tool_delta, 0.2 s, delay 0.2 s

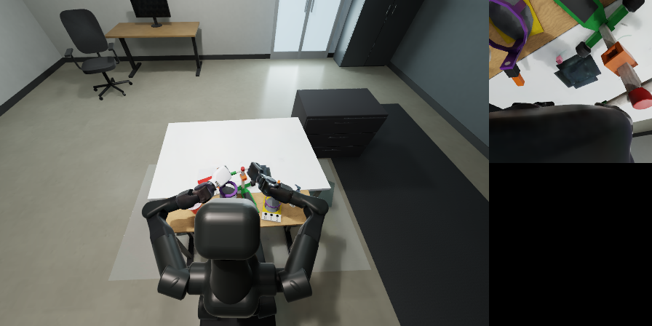R 70 907 657, 19 88 43, -89 -3 45, 52, tips -55 86 167, -60 155 180, -50 91 113, -69 94 108, -86 95 101. L -122 868 611, -34 68 65, 87 -5 50, 21, tips -5 118 151, -4 164 160, 16 107 102, 27 112 103, 43 113 105. Camera 1141, 0 78 63, 100 0 0

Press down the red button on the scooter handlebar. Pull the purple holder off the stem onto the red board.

R506461520497484497505t500500500i500499500 L531463529508499491479t500500500i500500500
